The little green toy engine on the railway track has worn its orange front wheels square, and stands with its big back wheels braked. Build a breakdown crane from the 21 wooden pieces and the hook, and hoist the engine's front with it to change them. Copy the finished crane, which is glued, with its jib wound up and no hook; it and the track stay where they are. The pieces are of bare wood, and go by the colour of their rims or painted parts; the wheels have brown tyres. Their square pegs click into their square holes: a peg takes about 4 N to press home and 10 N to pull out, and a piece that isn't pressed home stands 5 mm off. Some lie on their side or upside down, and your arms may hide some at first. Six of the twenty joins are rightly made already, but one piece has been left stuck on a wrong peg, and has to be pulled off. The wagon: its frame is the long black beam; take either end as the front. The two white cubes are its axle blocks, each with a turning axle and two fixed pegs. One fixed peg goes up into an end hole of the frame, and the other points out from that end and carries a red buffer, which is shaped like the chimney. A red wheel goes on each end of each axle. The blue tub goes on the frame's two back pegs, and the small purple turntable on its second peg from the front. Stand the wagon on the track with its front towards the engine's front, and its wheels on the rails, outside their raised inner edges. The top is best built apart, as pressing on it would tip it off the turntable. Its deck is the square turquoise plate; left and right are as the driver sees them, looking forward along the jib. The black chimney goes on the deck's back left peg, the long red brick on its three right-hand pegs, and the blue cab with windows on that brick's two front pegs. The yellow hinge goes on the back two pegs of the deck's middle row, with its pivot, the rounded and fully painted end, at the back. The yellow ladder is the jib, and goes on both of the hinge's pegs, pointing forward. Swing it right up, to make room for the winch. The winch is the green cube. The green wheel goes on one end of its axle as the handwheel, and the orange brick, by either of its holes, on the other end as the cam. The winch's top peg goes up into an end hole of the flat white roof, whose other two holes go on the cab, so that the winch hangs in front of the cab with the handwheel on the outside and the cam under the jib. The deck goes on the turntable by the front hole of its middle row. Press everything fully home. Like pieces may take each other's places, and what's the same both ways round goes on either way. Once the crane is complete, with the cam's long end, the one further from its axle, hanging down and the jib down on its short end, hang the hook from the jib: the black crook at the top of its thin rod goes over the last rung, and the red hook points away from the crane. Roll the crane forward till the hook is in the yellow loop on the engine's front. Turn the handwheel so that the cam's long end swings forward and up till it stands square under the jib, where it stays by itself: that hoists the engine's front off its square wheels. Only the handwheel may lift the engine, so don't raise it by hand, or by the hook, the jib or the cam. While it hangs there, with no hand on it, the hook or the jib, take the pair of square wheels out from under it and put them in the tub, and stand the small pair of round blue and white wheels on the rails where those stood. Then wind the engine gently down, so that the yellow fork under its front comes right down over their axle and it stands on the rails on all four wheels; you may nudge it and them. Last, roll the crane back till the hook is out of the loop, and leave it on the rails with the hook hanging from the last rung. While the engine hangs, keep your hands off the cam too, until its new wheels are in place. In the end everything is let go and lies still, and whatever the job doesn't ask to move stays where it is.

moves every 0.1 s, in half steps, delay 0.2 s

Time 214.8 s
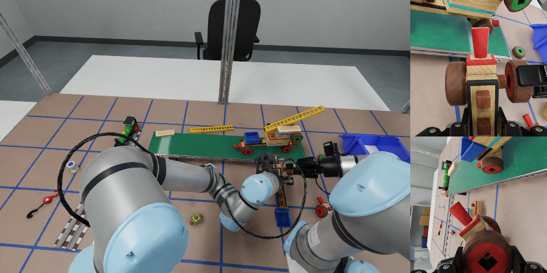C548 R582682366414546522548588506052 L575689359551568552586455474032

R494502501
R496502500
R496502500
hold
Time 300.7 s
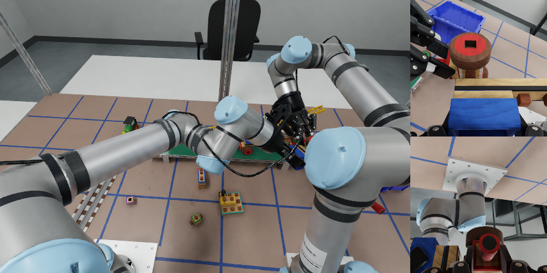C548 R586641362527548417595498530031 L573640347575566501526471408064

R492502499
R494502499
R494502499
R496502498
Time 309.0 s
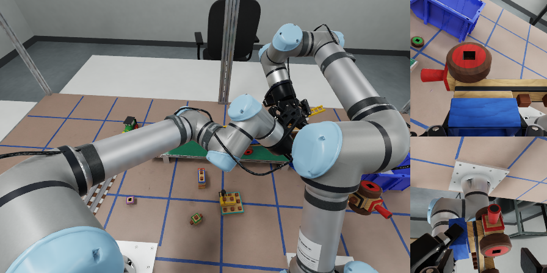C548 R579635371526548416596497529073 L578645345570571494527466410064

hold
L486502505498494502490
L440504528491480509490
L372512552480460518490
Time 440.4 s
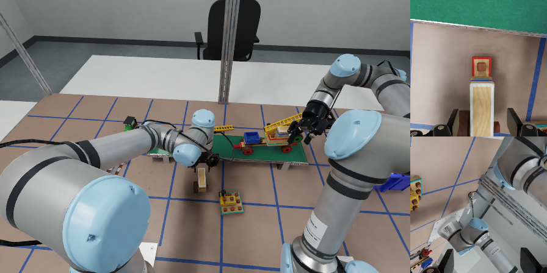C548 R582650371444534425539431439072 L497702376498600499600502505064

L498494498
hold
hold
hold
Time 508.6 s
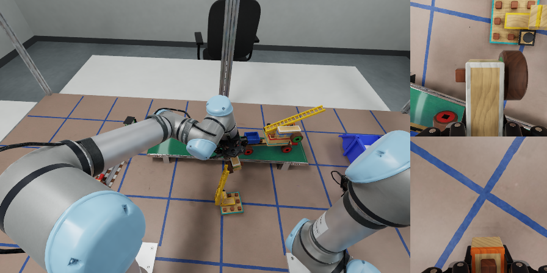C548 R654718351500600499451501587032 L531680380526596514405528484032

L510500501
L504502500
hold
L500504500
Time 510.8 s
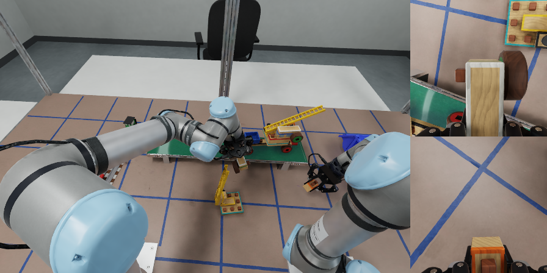C548 R611712363452588495453479586032 L536679380529594515407532483032

R305394520472508565490
R309384519466512563490
R305372520462514564490
R311364521457516562490
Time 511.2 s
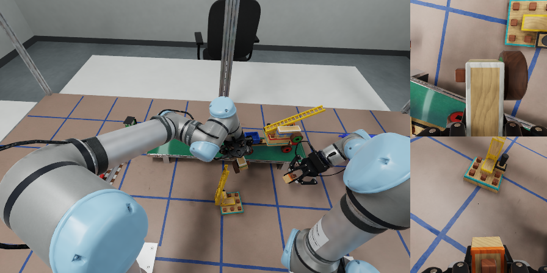C548 R585700366428569489463475589032 L536679380529594515407532483032

R327368522457516556490
R353382519458516548490
R381404519463514537490
R415430514472510527490
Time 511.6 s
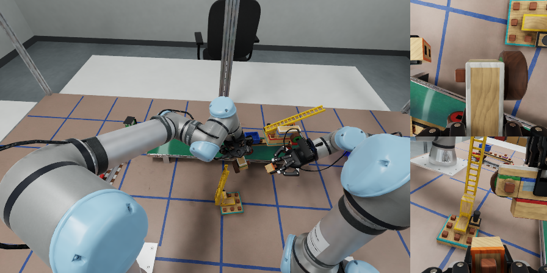C548 R563685369413546484474482595032 L536679380530594515407532483032

R445456509481506516490
R468474505489504509490
R482488502494502505490
R490494501
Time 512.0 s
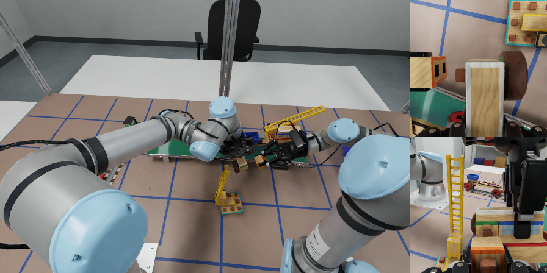C548 R552675371407533484480491598032 L536679380530594515407532483032

R494498501
hold
hold
hold
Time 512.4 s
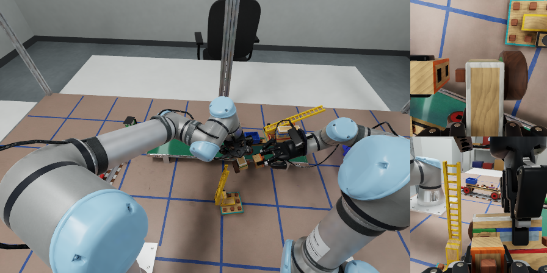C548 R550674371406531484481493598032 L536679380530594515407532483032

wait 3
R498502498
R494504499
R492504499
R490506497
R490506497
R490504497
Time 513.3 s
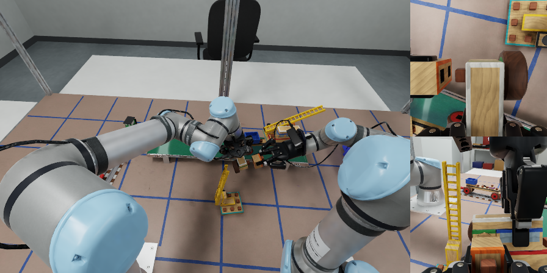C548 R549674371406531484481493598032 L536679380530594515407532483032

R490504497
R490504497
R492504499
R494502499
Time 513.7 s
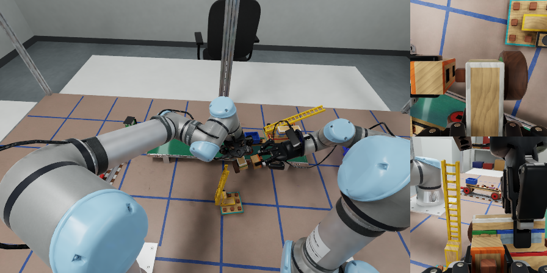C548 R548675370406531484481493598032 L536679380530594515407532483032

R494502499
R494502499
R494502499
R494502499
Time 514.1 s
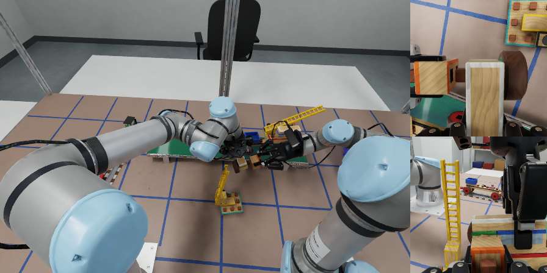C548 R547675370406531484481493598032 L536679380530594515407532483032

R496502498
R496502498
hold
hold
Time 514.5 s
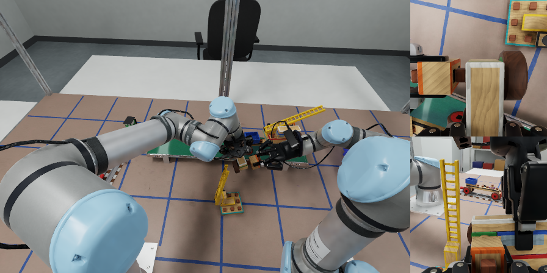C548 R547675370406531484481493598032 L536679380530594515407532483032

hold
hold
R498500498
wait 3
R498500500
hold
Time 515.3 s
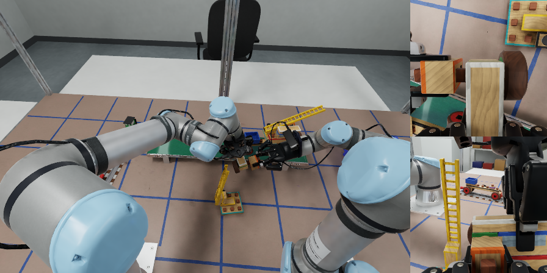C548 R546676370406531484481493598032 L536679380530594515407532483032

hold
hold
R498502500
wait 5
R498500500
R496500498
R494502499
R494502499
R494502499
R494502499
R494502499
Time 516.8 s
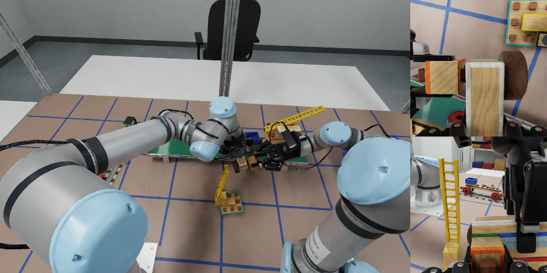C548 R545676370406531484481493598032 L536679380530594515407532483032

R494502499
R494502499
R494502499
R494502499
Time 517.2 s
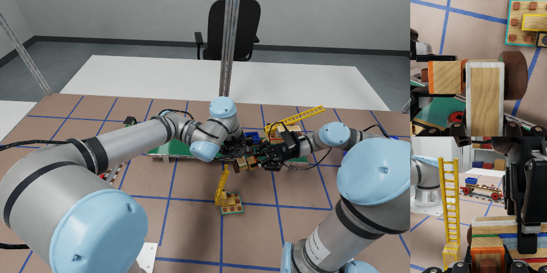C548 R544676370406531484481493598032 L536679380529594515407532483032

R496502498
R496502498
R496502498
R496500498
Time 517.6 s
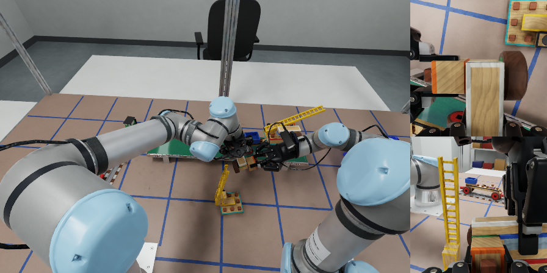C548 R544677370406531484481493598032 L536679380529594515407532483032

hold
hold
hold
R500498500500500500516
R502498500500500500516
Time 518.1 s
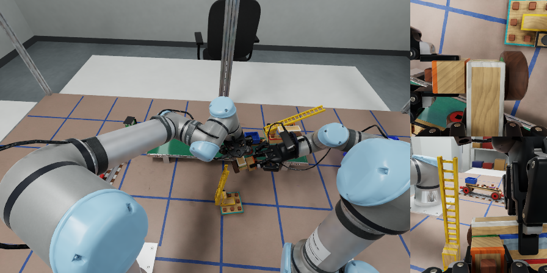C548 R543677370406531484481493598032 L536679380529594515407532483032

R502498500500500500516
R502498500500500500516
R504498502500500500516
R506498501
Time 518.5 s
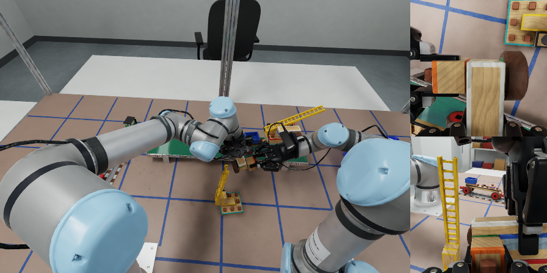C548 R543677370406531484481493598038 L536679380529594515407532483032

R514494503
R520492504
R527492506
R527492506
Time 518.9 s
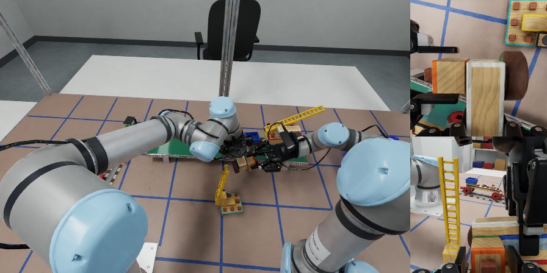C548 R544677369406531484481493598048 L536679380530594515407532483032

R527492506
R525492506
R525492506
R523494506
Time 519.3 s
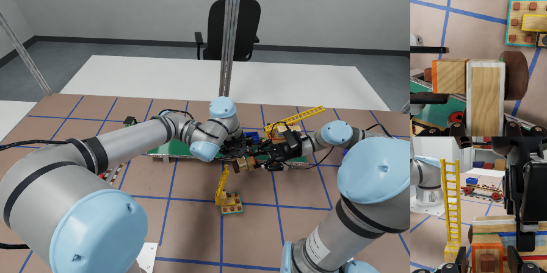C548 R546676370406531484481493598048 L536679380530594515407532483032

R523494506
R521494506
R516496505
R514496505500500500525
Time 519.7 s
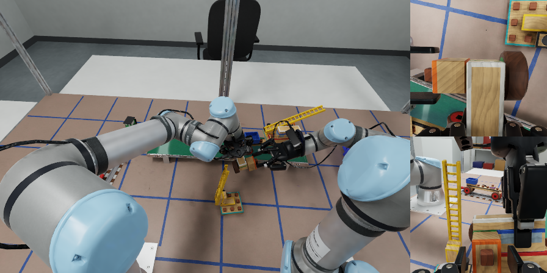C548 R549675370406531484481493598048 L536679380530594515407532483032

R514496503500500500525
R512496503500500500525
R512498503500502500525
R512498503500502500518
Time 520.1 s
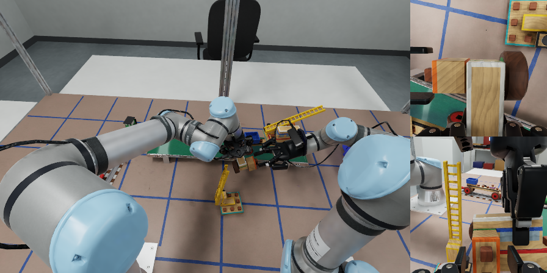C548 R550674371406531484480493598051 L536679380530594515407532483032

R512498503
R512498503
R510496503
R510496503
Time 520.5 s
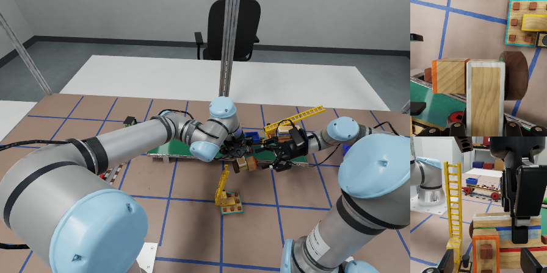C548 R551674371406531484481493598073 L536679380530594515407532483032

R510496503
R510496503
R512496503
R512496503
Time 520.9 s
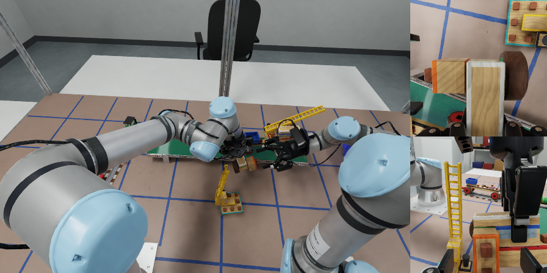C548 R552674371406531484481493598072 L536679380530594515407532483032

R512498503
R508498503
R506498503
R504500504
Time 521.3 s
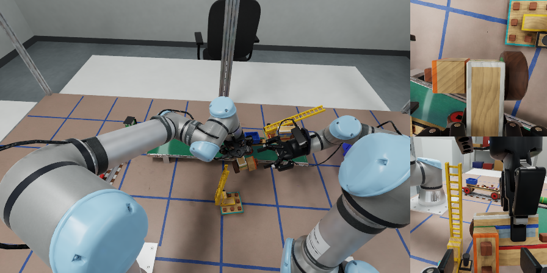C548 R553673371406531484481493598072 L536679380530594515407532483032

R504500504
R504500502
hold
hold
hold
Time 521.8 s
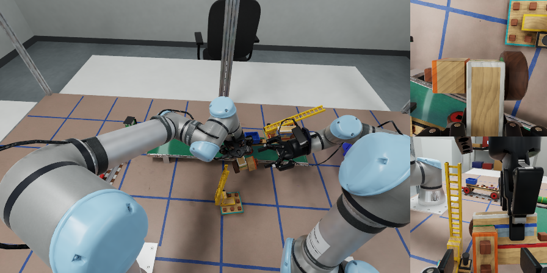C548 R554673371406531484481493598072 L536679380530594515407532483032

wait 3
L500502498498498502490
L503506494496490502490
L505514488490478505490
L510522477486464505490
L511530471483450508490
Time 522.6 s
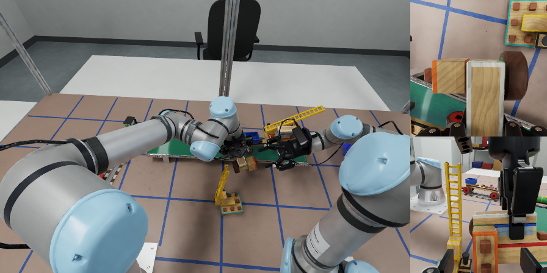C548 R554673372406531484481493598072 L536679380529595515407531482032

L515536463479438510490
L516540456479428512490
L516540454479424512490
L516540452481422512490
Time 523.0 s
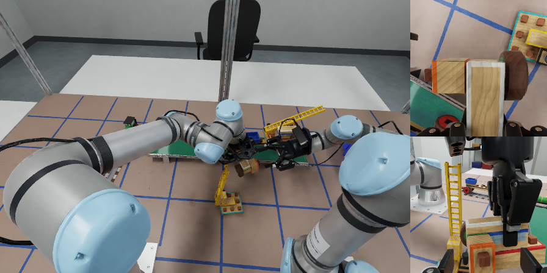C548 R554673372406531484481493598072 L537683377523596513411527463032

L514538455485426511490
L512534459487432511490
L511528465491442511490
L508520473493458509490
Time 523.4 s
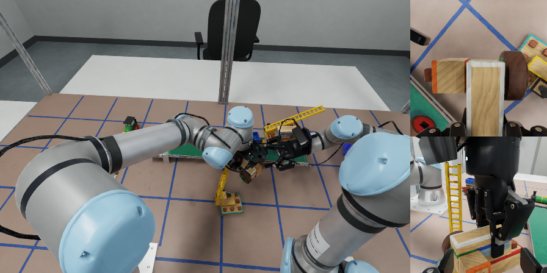C548 R554673371406531484481493598072 L539687371515598511427518435032

L507514483497472506490
L503508490498484504490
L501504494500492502490
L502502496
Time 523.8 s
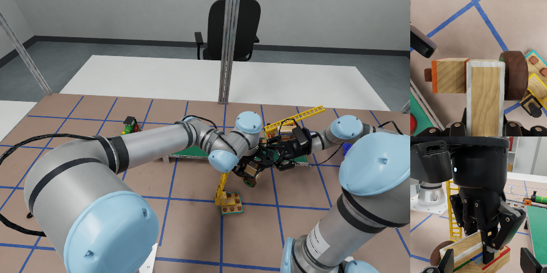C548 R554673371406531484481493598072 L540690368509599510440513421032

hold
L505502489500496498490
L517506466497490492490
L532510433492480483490
